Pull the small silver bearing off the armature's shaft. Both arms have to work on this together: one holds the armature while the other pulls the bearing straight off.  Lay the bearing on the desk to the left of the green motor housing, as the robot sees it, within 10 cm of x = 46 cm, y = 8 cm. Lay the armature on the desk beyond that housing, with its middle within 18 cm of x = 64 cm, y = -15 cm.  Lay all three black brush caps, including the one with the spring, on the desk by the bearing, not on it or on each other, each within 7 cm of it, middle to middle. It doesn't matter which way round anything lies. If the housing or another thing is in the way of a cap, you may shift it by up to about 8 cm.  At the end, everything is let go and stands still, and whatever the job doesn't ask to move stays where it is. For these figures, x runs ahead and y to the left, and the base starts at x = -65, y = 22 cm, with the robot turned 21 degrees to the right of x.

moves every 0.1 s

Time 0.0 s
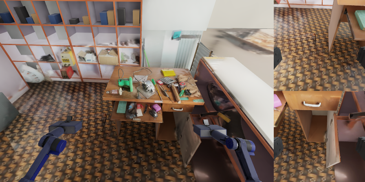C539 R608684384501561579600499500082e610652240 L399678390502557582600499498082e391651244 E500539

R493500500499499500500e499500502 B500500502
R472497503498495501500e498499508 L504499500
R444495502496489503500e495498515 L504499500
R420491499493484503500e492497522 L503499500
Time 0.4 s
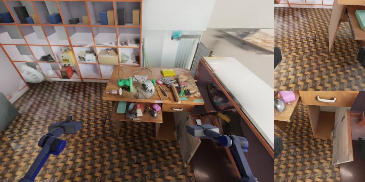C539 R591684383490567574599502511082e609652244 L398678390502557582600499498082e390651244 E500539

R402487492491480502500e491495529
R392482482491476500500e490492533
R390479468490472497500e489490536
R395477455490470493500e489487539
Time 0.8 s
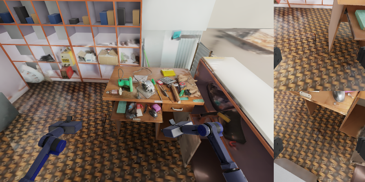C539 R544678372467578553588506547082e604648258 L399678390502557582600499498082e391651244 E500539

R407477444491469490500e489485540
R426479436492468486500e490483540
R446483432494469482500e491480539
R467487435496472480500e492479537
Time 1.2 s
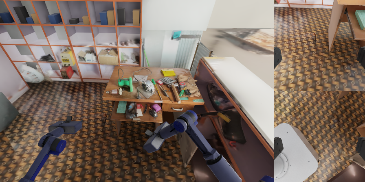C539 R515670343468591525557498582082e600641275 L399678390502557582600499498082e391651244 E500539

R486490442498475479500e493479534
R501493451499478479500e494479531
R510494462500482480500e495480527
R515495473502486482500e496483522
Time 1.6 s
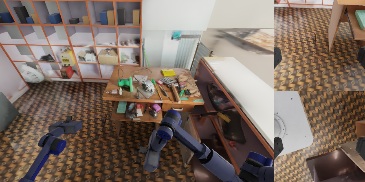C539 R516668322491598515526487596082e598633287 L399678390503557582600499498082e391651244 E500539

R513496482502490487500e497487516
R508497491501494493500e499492509
R503498499501498497500e499497504
hold
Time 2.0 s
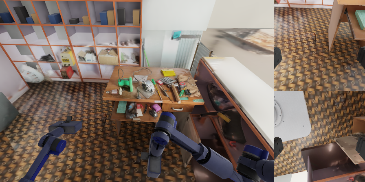C539 R519667318500599516517485597082e597630291 L399678390503557582600499498082e391651244 E500539

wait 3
B505502500
B509503501
B514505501
B517506501
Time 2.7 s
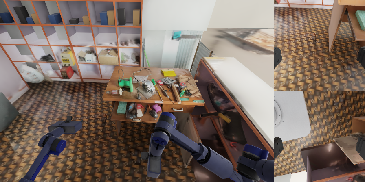C539 R519667319500599516517484597082e596629291 L398678391502557582600499498082e390651245 E500539

B518507501
B518508501
B518508501
B518508501
